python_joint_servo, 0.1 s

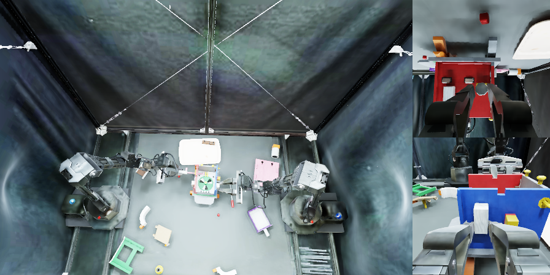R joints -25 15 61 -24 -68 6, 95 -66 104, 4 98 -18, 100 -4 0, 18. L joints 50 4 55 69 -51 -31, 166 124 96, -5 -91 -42, 100 -5 0, 14. Camera -212 12 1254, 44 -1 -90, 2 -100 2
right.servo_j([-0.443, 0.267, 1.070, -0.420, -1.194, 0.099])
right.gripper.move(0.018)
left.servo_j([0.870, 0.077, 0.967, 1.210, -0.893, -0.533])
left.gripper.move(0.014)

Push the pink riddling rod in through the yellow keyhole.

right.gripper.move(0.000)
left.servo_j([0.847, 0.087, 0.953, 1.188, -0.882, -0.533])
left.gripper.move(0.000)
